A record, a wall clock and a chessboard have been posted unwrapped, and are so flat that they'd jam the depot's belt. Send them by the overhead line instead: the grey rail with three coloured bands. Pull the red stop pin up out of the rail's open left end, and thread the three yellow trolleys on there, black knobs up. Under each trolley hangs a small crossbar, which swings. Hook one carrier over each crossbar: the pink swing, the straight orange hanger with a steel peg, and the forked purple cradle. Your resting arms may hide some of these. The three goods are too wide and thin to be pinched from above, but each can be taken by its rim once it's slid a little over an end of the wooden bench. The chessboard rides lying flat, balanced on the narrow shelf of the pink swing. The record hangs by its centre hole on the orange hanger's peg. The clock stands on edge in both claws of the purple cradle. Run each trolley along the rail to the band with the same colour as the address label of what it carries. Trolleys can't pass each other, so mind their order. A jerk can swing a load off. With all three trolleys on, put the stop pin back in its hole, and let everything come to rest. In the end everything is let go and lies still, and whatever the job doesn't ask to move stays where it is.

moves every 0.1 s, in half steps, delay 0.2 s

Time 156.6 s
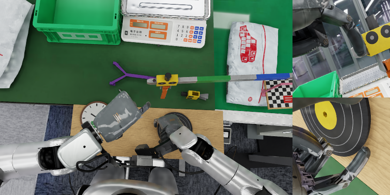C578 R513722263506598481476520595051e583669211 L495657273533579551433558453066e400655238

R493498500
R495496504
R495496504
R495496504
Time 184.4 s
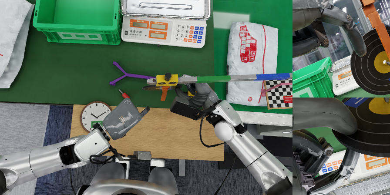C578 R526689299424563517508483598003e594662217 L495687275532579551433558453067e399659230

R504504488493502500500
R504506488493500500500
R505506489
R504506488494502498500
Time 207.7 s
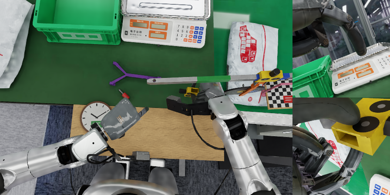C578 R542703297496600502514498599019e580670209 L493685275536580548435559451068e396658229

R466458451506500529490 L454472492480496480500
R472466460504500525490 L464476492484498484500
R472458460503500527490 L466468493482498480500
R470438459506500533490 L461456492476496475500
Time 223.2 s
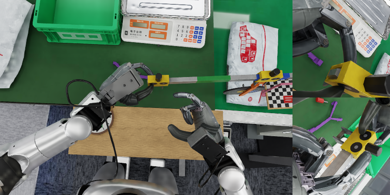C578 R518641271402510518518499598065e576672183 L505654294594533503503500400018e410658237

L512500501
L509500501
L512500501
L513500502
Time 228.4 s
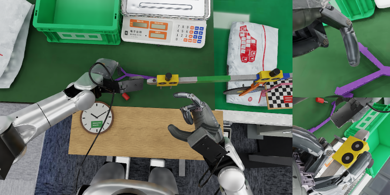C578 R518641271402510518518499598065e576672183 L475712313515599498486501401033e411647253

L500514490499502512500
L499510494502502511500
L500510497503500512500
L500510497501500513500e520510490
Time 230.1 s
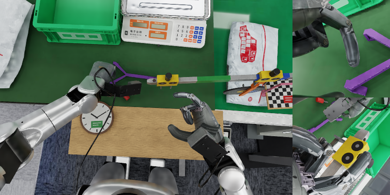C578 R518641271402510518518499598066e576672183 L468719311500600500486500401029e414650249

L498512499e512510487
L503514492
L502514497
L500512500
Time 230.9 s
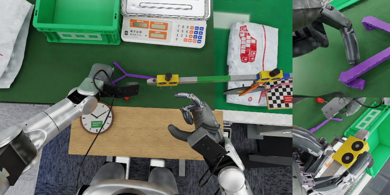C578 R518641271402510518518499598066e576672183 L467724312500600500487500401029e417652247

hold
hold
hold
L500498503500500500473
L502498501500500500473
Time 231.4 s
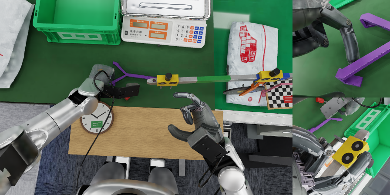C578 R518641271402510518518499598066e576672183 L467725311500600500487500401029e417652247

L500500500500500500494
L500500500500500500495
L500500500500500500495
hold
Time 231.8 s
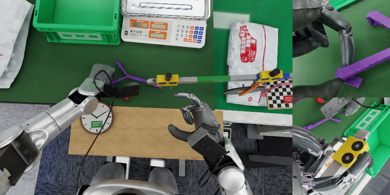C578 R518641271402510518518499598066e576672183 L467725312500600500486500401008e417652248

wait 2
L500478500
L500456500
L494444501
L492446501
L493470503
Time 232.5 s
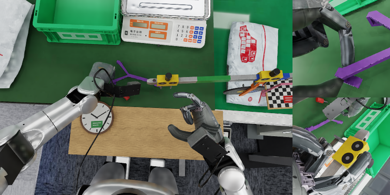C578 R518641271402510518518499598066e576672183 L468719311500600500486500401008e414652248

L493492503e499506492
L494498501e503506492
L503502495
L502500497
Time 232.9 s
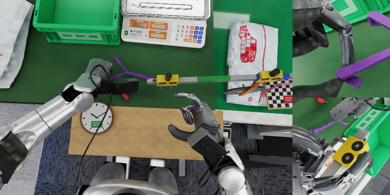C578 R518641271402510518518499598066e576672183 L466714312499600501487501401008e411652247

hold
hold
hold
hold
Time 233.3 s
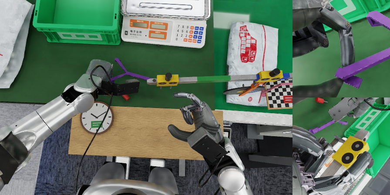C578 R518641271402510518518499598066e576672183 L467714312500600500486500401008e410652247

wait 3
L500478483489506492495
L500454463477514484495
L494444461475516480495
L489446460475516480495
L490446459477516481495e465500487
L493446458477516481495e472500487
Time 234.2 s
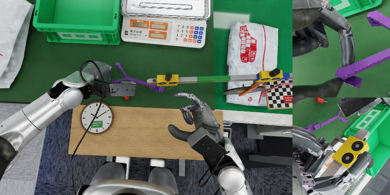C578 R518641271402510518518499598066e576672183 L467705304511598484476487404008e403651247

L499448453474516479495
L496448458475516480495
L495446459475516480495
L495444459476516478495
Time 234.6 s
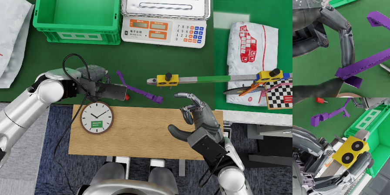C578 R518641271402510518518499598066e576672183 L467693295522591464462474411008e397650245

R485488490509490494500 L496444460478516479495
R470478481519480487500 L495446459477518481495
R465470477524476483487 L496444460477518481495
R466470478524478483487 L497444463477516481495e466466520
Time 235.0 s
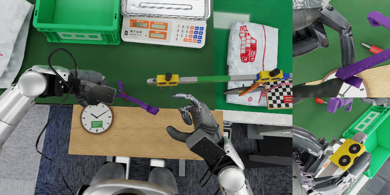C578 R516640270402512514514495599066e577672184 L466682285529578445447465423008e393648246

R465470477526478484482 L495446462477514481495e461460524
R465470477526476484489 L488444469478514482495
R468472480522478486484 L493448468478514482495
R473474483519482487488 L497458470480512486495
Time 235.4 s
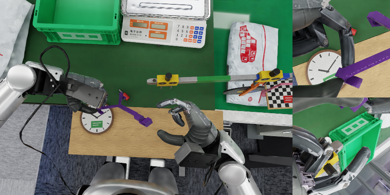C578 R509634265402522501496478597046e580672193 L466671276532562428433462437008e388643249

R479480485517486490495 L497468476484510488495e477468518
R489486492509492494500 L498484489492506494495e479464519
R490490493506492495500 L494482498496502495495
R489490492509492494500 L497478493495504494495
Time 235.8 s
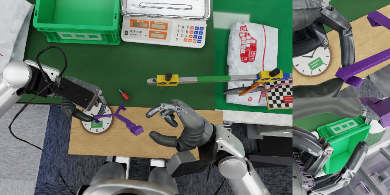C578 R504630262405530493483468593031e582671201 L466663269531548418424461449008e385639250

R489490492508492496500 L499482487492506494495
R490492493505494496500 L500486490493504495495e492480511
R492494494505496496500 L500488493495502497495e489478512
R493494495507496497500 L497486498498502496495
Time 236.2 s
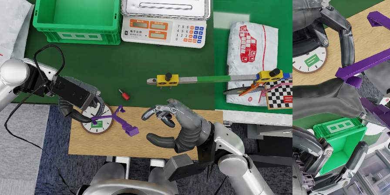C578 R502629261406533489477464591031e582670204 L465660267530543415421462453008e383637252

R493492495507494497500 L501488496496504495495
R492494497504494498500 L500490493495504497495
R492494497504496498500 L502490494495502497495
R495496497 L500494497e495486507
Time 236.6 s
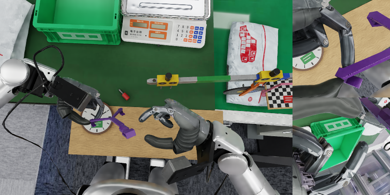C578 R500628260407536488474462588031e583670207 L465657266529540413419463455008e382634253

R498496499 L501498498e495486507
R498498499 L499496504
hold
hold
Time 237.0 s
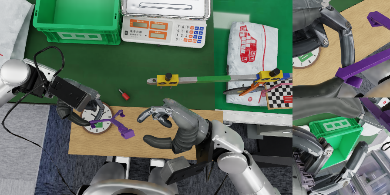C578 R500627260408537487472461588031e582670208 L465657265529538412418463457008e381633254

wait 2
R474504509498500499493
R456508517498502499493
R454508519
R463506513
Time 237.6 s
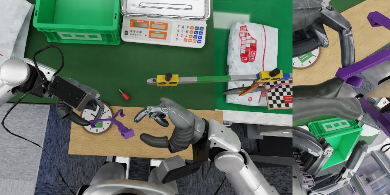C578 R497628261408537487472461588026e580670209 L465656265529538412418463457008e381633254

R470506508498500499500
R475506504
R479506505
R485506504
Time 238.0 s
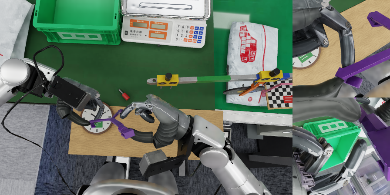C578 R489630263408538487472462588024e574670212 L465656265529538412418463457008e381633254

R487504501
R488504499
R488506499
R488506499
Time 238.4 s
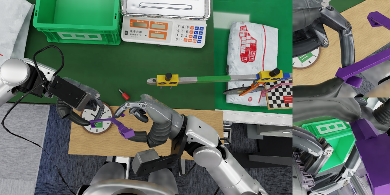C578 R486631263408538487472462588024e572671212 L465656265529538412418463457008e381633254

R490506500
R494504501
hold
hold
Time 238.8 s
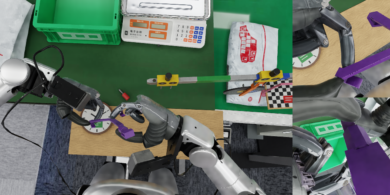C578 R484631263408538487472462588024e571671212 L465656265529538412418463457008e381633254

hold
R500500500500500500477
R500500500500500500477
hold
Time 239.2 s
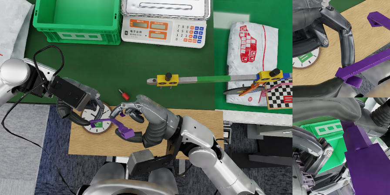C578 R484632263408538487472462588014e570671212 L465656265529538412418463457008e381633254

hold
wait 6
L500502500500500500514
L500502500500500500509
L500502500500500500505
